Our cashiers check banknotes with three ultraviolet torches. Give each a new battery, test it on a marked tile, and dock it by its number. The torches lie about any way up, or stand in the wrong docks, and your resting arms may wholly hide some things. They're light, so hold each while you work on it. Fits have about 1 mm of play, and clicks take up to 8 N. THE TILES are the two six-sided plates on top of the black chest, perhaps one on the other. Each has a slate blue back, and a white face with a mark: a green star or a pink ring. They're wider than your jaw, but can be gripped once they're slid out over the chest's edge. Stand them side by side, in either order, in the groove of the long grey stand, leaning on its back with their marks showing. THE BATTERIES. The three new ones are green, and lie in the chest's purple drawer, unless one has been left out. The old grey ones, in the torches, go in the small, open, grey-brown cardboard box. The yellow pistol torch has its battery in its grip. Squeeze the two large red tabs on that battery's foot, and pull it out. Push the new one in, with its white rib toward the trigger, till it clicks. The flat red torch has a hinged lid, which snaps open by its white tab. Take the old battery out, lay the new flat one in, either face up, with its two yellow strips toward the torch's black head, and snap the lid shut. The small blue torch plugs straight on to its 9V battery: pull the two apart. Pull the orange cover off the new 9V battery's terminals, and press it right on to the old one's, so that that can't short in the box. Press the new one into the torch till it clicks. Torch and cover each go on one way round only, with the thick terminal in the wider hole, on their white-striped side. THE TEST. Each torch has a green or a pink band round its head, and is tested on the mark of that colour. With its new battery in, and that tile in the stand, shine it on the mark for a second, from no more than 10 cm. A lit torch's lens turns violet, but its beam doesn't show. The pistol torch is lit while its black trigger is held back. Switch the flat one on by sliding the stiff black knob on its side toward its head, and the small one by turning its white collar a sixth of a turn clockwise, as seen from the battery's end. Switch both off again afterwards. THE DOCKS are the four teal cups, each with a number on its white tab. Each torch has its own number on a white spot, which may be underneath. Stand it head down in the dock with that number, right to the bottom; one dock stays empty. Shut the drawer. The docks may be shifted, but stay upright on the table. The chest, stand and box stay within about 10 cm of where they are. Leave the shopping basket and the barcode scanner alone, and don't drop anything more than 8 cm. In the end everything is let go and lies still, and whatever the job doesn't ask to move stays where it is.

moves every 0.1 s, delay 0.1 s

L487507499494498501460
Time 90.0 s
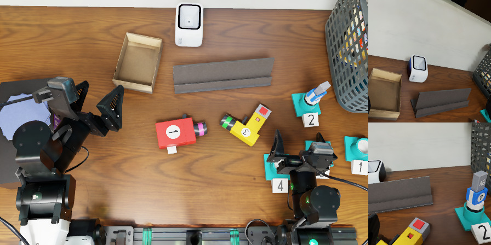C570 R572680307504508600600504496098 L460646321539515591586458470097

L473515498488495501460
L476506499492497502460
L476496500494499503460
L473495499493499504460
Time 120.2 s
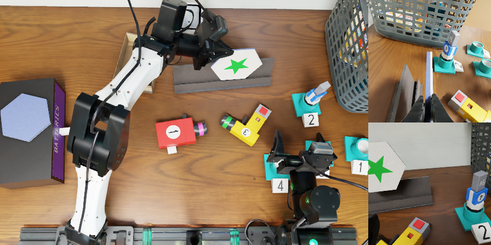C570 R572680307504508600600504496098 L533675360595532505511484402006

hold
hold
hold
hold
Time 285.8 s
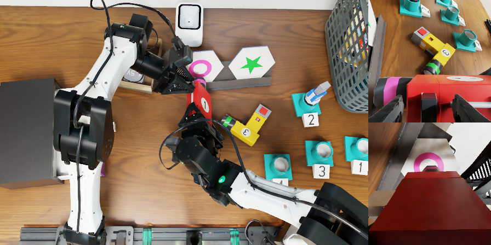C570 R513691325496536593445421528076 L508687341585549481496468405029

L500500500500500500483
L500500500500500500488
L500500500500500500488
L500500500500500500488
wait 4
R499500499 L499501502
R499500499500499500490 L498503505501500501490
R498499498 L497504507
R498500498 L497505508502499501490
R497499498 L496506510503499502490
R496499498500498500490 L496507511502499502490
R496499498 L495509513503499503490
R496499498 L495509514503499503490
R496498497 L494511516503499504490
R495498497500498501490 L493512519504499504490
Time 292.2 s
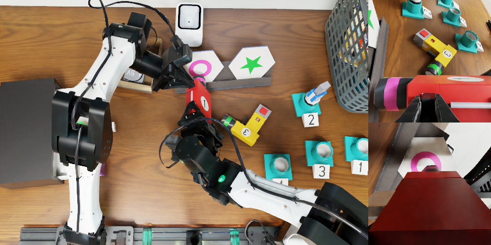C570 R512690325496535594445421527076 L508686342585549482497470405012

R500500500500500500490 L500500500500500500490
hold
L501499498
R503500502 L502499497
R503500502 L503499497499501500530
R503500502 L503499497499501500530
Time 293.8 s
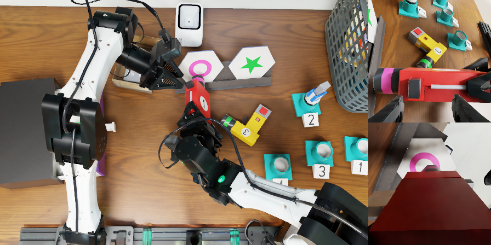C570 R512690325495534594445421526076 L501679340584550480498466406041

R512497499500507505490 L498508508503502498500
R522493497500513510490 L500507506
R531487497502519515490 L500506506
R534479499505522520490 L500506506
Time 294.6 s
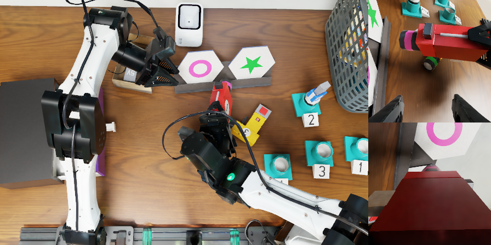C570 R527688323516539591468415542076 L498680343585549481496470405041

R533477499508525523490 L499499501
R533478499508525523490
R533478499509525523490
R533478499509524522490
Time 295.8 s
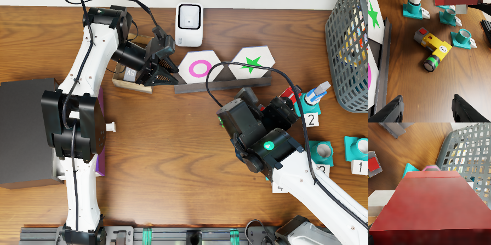C570 R561675320553554566547417531076 L498679343585549481496470405041

R528491496505521519490
R528491497505521519490
R528493497505521518490
R527493496504520518490
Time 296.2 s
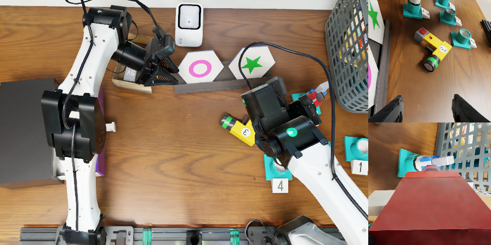C570 R572673319557562554566427514076 L498679343585549481496470405041

R527495496503520518490
R526496497503520518490
R525499497503519518490
R525502498502519518490
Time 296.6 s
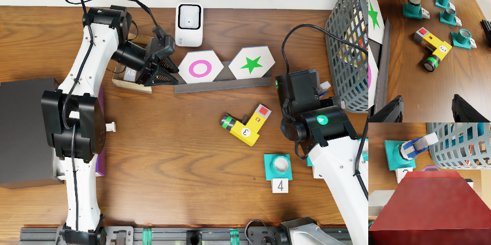C570 R583670317557571542580440494076 L498679343585549481496470405041

R524505498500518518490
R524506499500518518490
R523506499500518518490
R522506499500518519490
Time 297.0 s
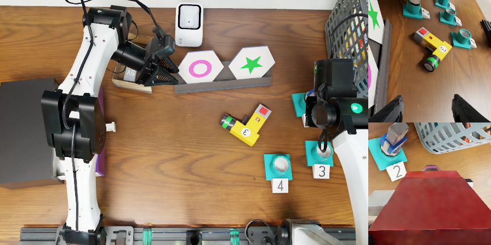C570 R594669316553579531585454473076 L498679343585549481496470405041

R522506500500517519490
R522507501501517519490
R521507502501517520490
R520507502501517520490
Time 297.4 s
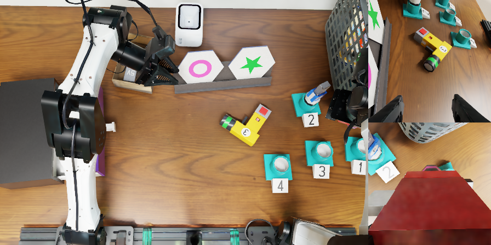C570 R605668314545587520582469453076 L498679343585549481496470405041

R520507502501517520490
R520507503502518520490
R520507503502518521490
R520507504503518521490
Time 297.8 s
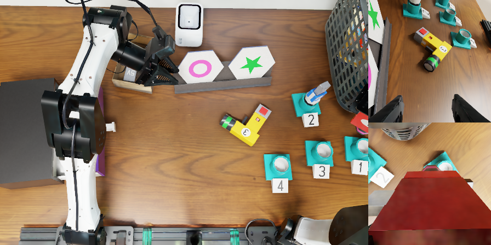C570 R616668313533594511573482434076 L498679343585549481496470405041

R519508504503517520490
R516509504503515519490
R511509505502511517490
R506511505501506514490
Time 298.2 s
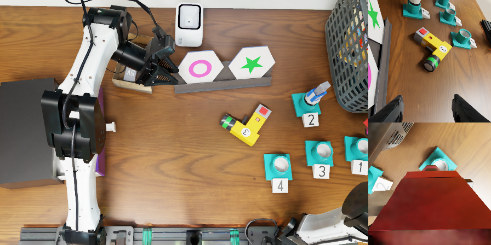C570 R625668311520598507560493420076 L498679343585549481496470405041

R502513505501502512490
R500514503500500511490
R499513502499499510490
R499513503499499509490
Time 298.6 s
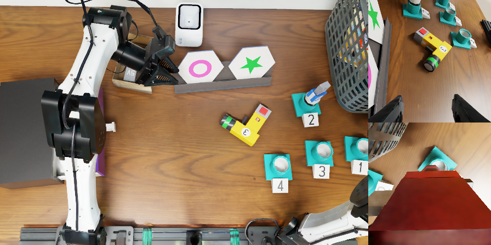C570 R629670311514599505555497416076 L498679343585549481496470405041

R499512503499498508490
R499513502499498509490
R498513503499498509490
R496512504500497508490
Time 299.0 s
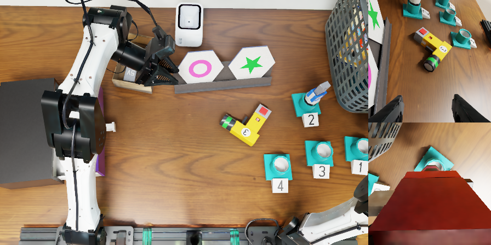C570 R632671310512599503553496415076 L498679343585549481496470405041

R493510505500497507490
R492509506501497507490
R492509506501497507490
R492509506501497507490
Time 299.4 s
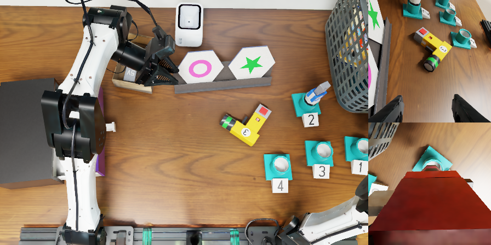C570 R632672309511599503553496415076 L498679343585549481496470405041

R493509506500497506490
R494507506500498505490
R496506505500499503490
R496506505
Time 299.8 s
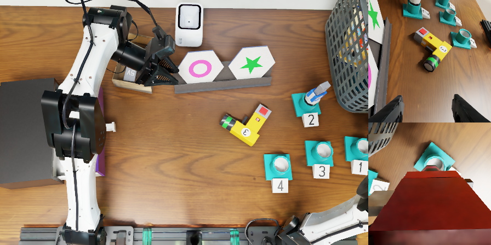C570 R632673309508600503554498416076 L498679343585549481496470405041

R497506505
R497505504
R497505504
R498505503
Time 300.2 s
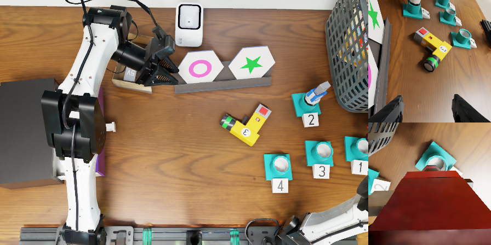C570 R631673310507600503554499416076 L498679343585549481496470405041

R498504503
R498504502
R498503502
R498503502
R498503501
R498503501
R498502501
R499502500
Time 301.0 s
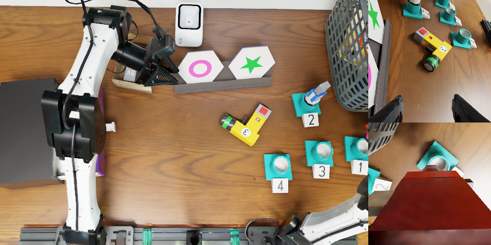C570 R631674310506600503555500416076 L498679343585549481496470405041

R499502500
R499502500
R499502500
R500508499499499500490
R501513499
R502515498498499501490
R499511495497498502490
R498513493496498503490
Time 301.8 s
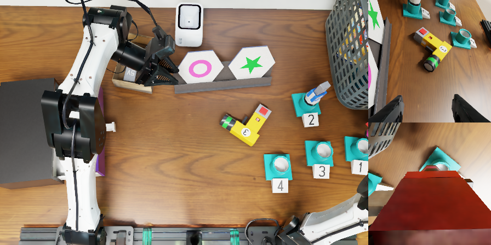C570 R632675312507600505554500416076 L498679343585549481496470405041

R498515492496498503490
R498518492495497503490
R498519491495497503490
R498522491494497504490
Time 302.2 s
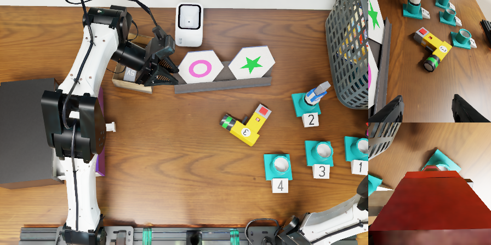C570 R633676312509599507554501416076 L498679343585549481496470405041

R498521490493497504490
R497520490493497505490
R497520491493496505490
R497520491493496505490
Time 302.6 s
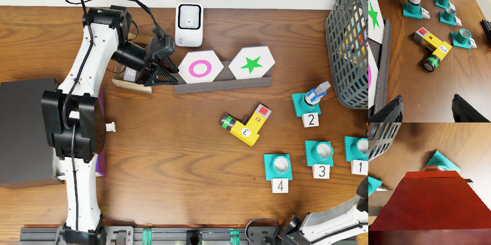C570 R633676312509599507554501416076 L498679343585549481496470405041

R497520491493497505490
R497520491493497505490
R496520491493497505490
R496520491493497505490
R496520491493497505490
R497523488491496506490
R497526485490496506490
R497528484489496507490
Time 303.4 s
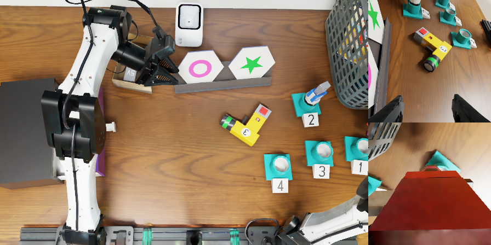C570 R633677312509599507554501416076 L498679343585549481496470405041

R497527485490496506490
R497521488492495505490
R499508491496495502490
R499502489497496501490
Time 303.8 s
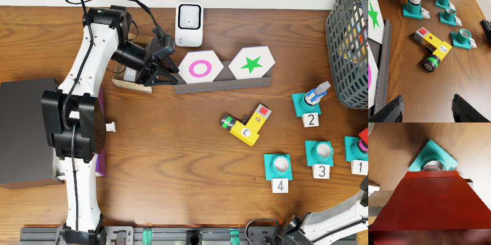C570 R633685309502600498556497417076 L498679343585549481496470405041

R499503488496497501490
R499503487496498501490
R499503487496499501490
R499503487496500501490
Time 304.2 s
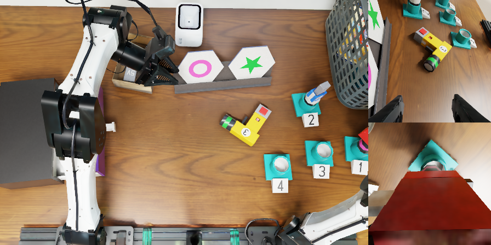C570 R633685309503600498558497419076 L498679343585549481496470405041

R499503488496500501490
R499503487496500501490
R499503487496500501490
R499503487496500501490
R499503488496500501490
R502503486496501501490
R504503485497501501490
R504506485497501501490
R503508486497501501490
R502511486496501501490
R502514486496502501490
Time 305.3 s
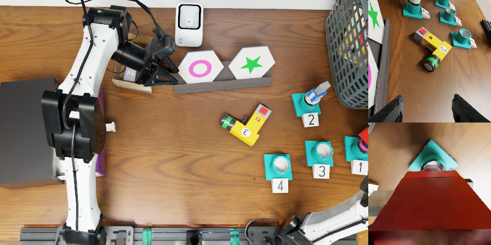C570 R633685309503600499559497419076 L498679343585549481496470405041

R503517486496502501490
R503519486496502501490
R500500500500500500490
R500500500500500500490
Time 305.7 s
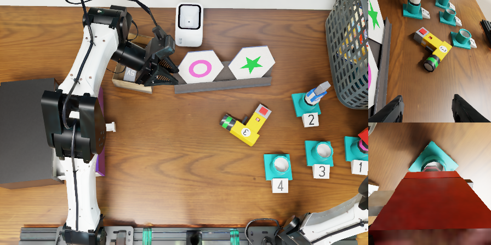C570 R633685309504600500559498419076 L498679343585549481496470405041

R502500499
R502501498
R502501498
R501491499
R500481500
R496472505500503499490
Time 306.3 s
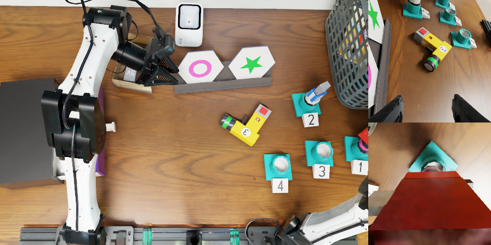C570 R633685309503600500559498419076 L498679343585549481496470405041

R492463510502505496490
R495467511504504495490
R500474510505501493490
R502481507505499494490
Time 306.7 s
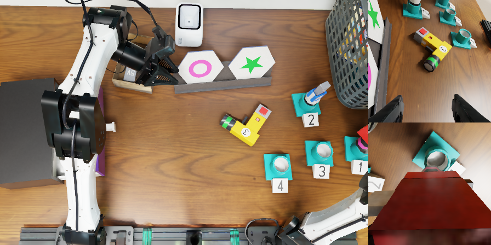C570 R630680310501600496554496416076 L498679343585549481496470405041

R502483506504498495490
R502483505504497495490
R502483505504497495490
R502483505504497495490
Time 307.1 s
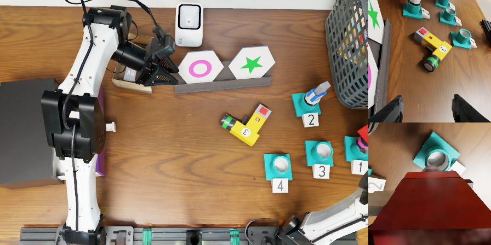C570 R630680310501600496553496415076 L498679343585549481496470405041

R503483505504497495490
R506483505506496493490
R508483504507495492490
R511483503508494491490
R511483502509492491490
R508482500508492492490
R504481499507493493490
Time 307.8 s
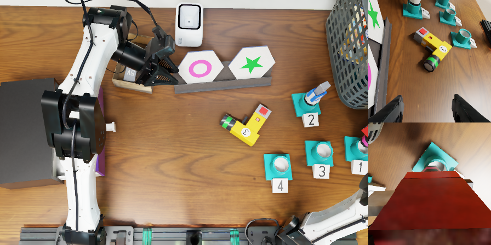C570 R633681311505600499554497416076 L498679343585549481496470405041

R501480499506494494490
R500480499506495495490
R500479499505495495490
R500480499505496495490
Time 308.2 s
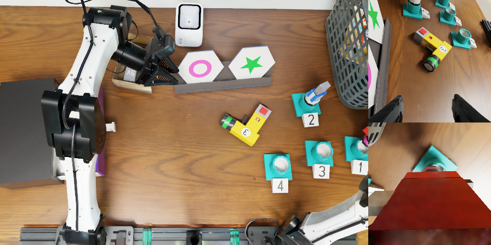C570 R634681311506600501555497417076 L498679343585549481496470405041

R500479500505496495490
R500479499505496495490
R500479500505496495490
R500481497505496495490
R500483495505495495490
R500484492505495495490
R499485490505496495490
R498487490504497496490
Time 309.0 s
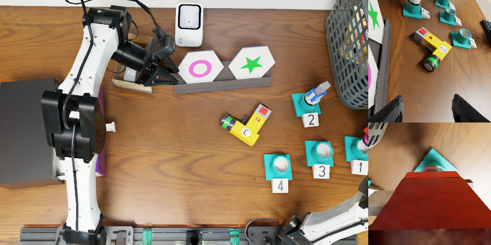C570 R634682311508600502557498418076 L498679343585549481496470405041

R498488490503498497490
R500488490503499496490
R501488491503499496490
R501489491503499496490
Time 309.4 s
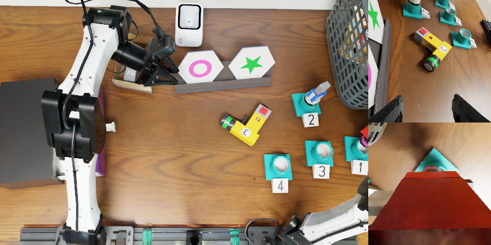C570 R634684311507600503558498419076 L498679343585549481496470405041

R501490491503499496490
R500489491503499496490
R500491491503500497490
R501494492502501497490
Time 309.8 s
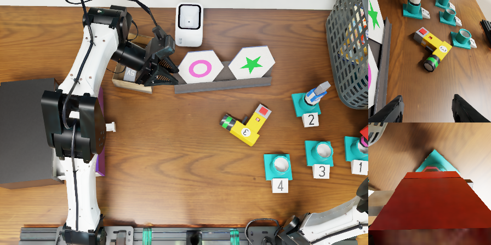C570 R634685310508600505560499420076 L498679343585549481496470405041

R501495492
R502498492
R502501492
R501503492
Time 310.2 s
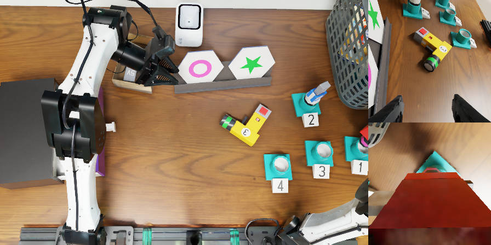C570 R634685311510599506560499420076 L498679343585549481496470405041

R501506492
R500500500500500500490
hold
hold
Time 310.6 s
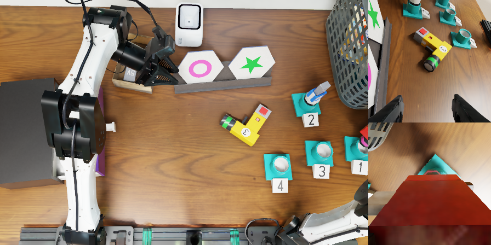C570 R634685311511599508560500420076 L498679343585549481496470405041

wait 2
R501503499
R500506498
R500508498499501501490
R500511497
R500513495498502502490
R499515494497502502490
R499518493497502503490
R498521492496503503490
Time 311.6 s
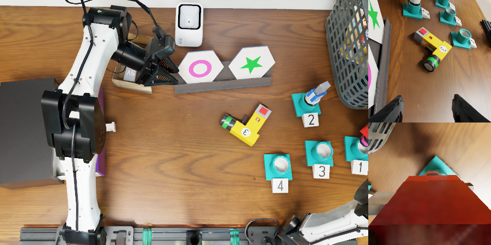C570 R634685312512599508560500420076 L498679343585549481496470405041

R498523492496503504490
R500500500500500500490
hold
hold
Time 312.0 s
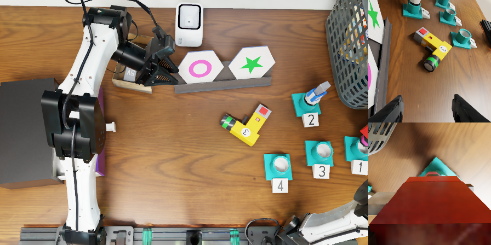C570 R635685312512599509560500420076 L498679343585549481496470405041

hold
R500494500
R500487500
R497481500499501501490
R494475501498502501490
R492470503498504501490
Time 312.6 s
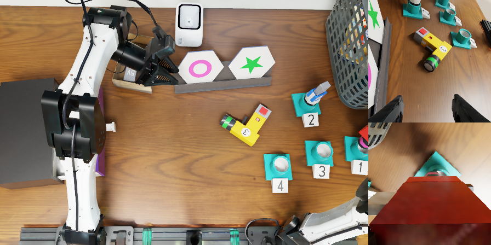C570 R633684311508600505559499419076 L498679343585549481496470405041

R490467506498504501490
R495472507501503498490
R500479508503501495490
R502483508504499494490
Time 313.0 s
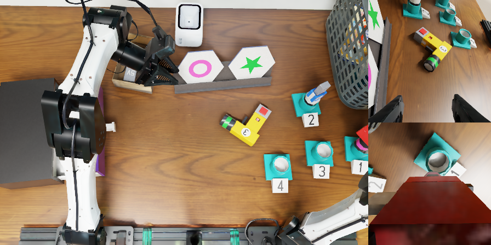C570 R630680310501600497554497416076 L498679343585549481496470405041

R502483508504498494490
R503483507505497494490
R503484507505497494490
R503484507505497494490
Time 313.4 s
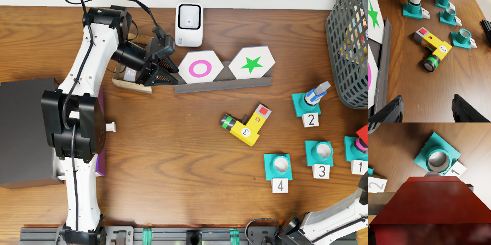C570 R630679310501600497553496415076 L498679343585549481496470405041

R503484507505497494490
R506484507507496492490
R509485506510495489490
R509485505511495488490
R507484502511494488490
R507482500511493488490
R506481498510493489490
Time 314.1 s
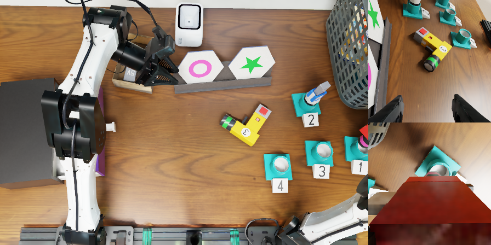C570 R633681312508600503553498416076 L498679343585549481496470405041

R504479497508494491490
R501477496506496493490
R500476496506497494490
R500476496506497494490
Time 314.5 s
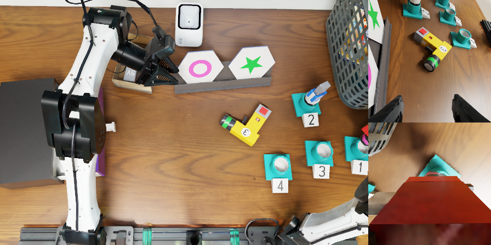C570 R634682312512599507556499417076 L498679343585549481496470405041

R500476496506497494490
R500477496505498494490
R500483495503500495490
R501491496501501497490
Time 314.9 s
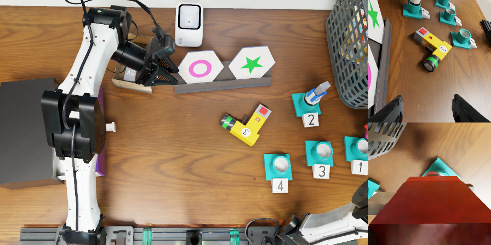C570 R634677312515598512559501420076 L498679343585549481496470405041

R502500496
R502504497
R501504498
R501503499
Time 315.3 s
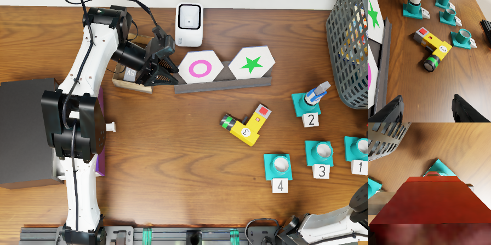C570 R633676312517598514560501420076 L498679343585549481496470405041

R501502499
R501502499
R501504498499502501490
R502507496498502501490
R502509495498502501490
R502510494498502501490
R503509494498503501490
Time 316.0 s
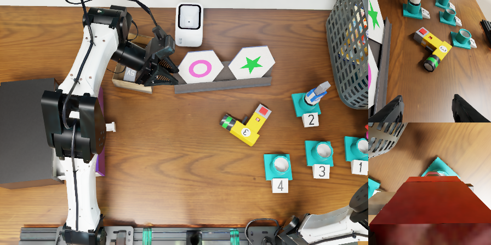C570 R633677311516598513559501420075 L498679343585549481496470405041

R504508493498503501490
R504507493498503501490
R504508493498503501490
R504509493498503501490
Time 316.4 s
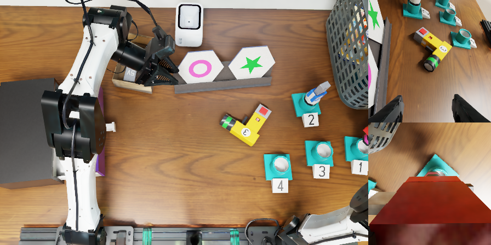C570 R633680310514598511558500419075 L498679343585549481496470405041

R504509493498503501490
R504509493498502501490
R503509494
R503509495
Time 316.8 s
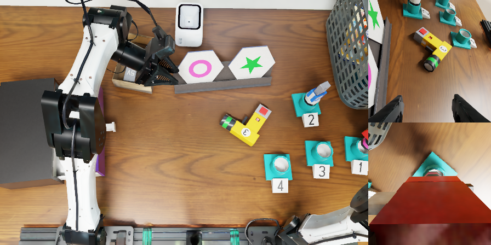C570 R633682308514599509557500418075 L498679343585549481496470405041

R502509496
R503508497
R503508497
R502508497499501501490
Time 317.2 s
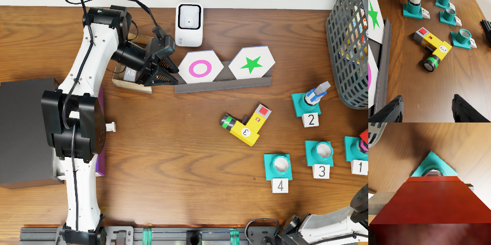C570 R633685308513599509557500418075 L498679343585549481496470405041

R502509497
R501508498
R501509498
R501510498499502502490
